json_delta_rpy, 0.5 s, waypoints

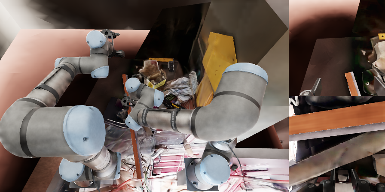R 346 8 22, -4 -17 -98, 100 7 -5, 29. L 618 194 251, 53 -5 -85, -5 -100 3, 87. Camera -84 -8 960, 51 1 -86, 2 -100 0

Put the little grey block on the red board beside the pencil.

{"right": {"position": {"x": 0.6, "y": -1.9, "z": -5.5}, "rotation": {"roll": 0.0, "pitch": 0.0, "yaw": -0.4}, "grip": 0.00}}
